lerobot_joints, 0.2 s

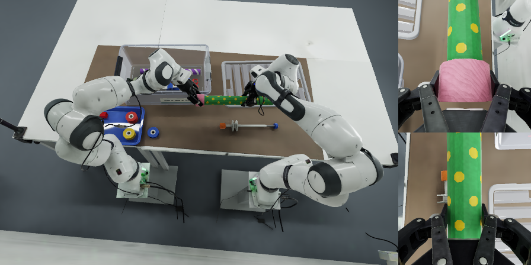R joints 24 -31 -8 -143 20 117 -84, 370 -213 231, -3 37 -93, 100 7 -1, 51. L joints -58 -15 20 -133 -46 123 70, 351 17 229, -23 -65 -73, -94 -6 34, 66. Camera -240 -4 1171, 39 2 -92, 7 -100 1
{"right_j1.pos": 23.7, "right_j2.pos": -31.3, "right_j3.pos": -7.6, "right_j4.pos": -142.7, "right_j5.pos": 20.0, "right_j6.pos": 117.1, "right_j7.pos": -83.8, "right_grip.pos": 57, "left_j1.pos": -57.9, "left_j2.pos": -15.5, "left_j3.pos": 20.2, "left_j4.pos": -132.8, "left_j5.pos": -45.8, "left_j6.pos": 122.6, "left_j7.pos": 69.7, "left_grip.pos": 75}

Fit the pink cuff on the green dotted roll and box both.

{"right_j1.pos": 23.7, "right_j2.pos": -31.3, "right_j3.pos": -7.6, "right_j4.pos": -142.7, "right_j5.pos": 20.0, "right_j6.pos": 117.1, "right_j7.pos": -83.7, "right_grip.pos": 11, "left_j1.pos": -58.7, "left_j2.pos": -15.4, "left_j3.pos": 19.8, "left_j4.pos": -133.0, "left_j5.pos": -46.4, "left_j6.pos": 124.5, "left_j7.pos": 68.2, "left_grip.pos": 30}
